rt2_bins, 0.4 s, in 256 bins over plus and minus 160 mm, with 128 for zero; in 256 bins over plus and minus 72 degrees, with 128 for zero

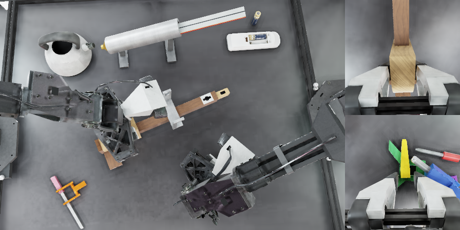R -104 -130 27, 32 -40 -86, -72 -69 5, 24. L -7 93 89, 4 -11 -99, -94 -34 0, 30. Camera -164 -5 782, 26 -2 -97, -7 -100 0

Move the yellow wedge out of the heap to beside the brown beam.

0 128 128 128 128 128 128 176 128 128 128 128 128 128 175
